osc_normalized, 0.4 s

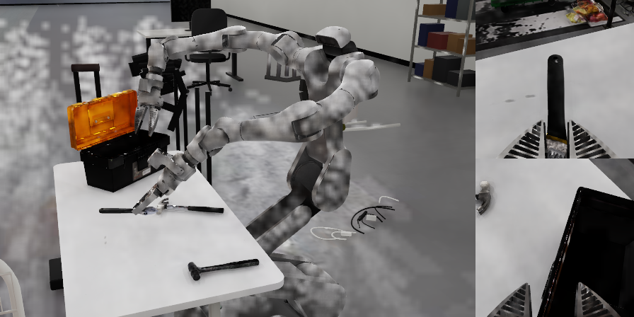R 277 -487 200, 36 33 -87, 73 -68 5, 47. L 454 -55 78, 65 -30 -69, -45 -89 -4, 23. Base. Camera 907 1473 824, -45 -83 -34, -88 48 0

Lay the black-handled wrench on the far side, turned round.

[-0.019, -0.337, 0.015, 0.035, 0.018, -0.191, 0.20, 0.084, -0.014, -0.014, -0.022, 0.025, 0.255, 1.00, 0.000, 0.000, 0.000]
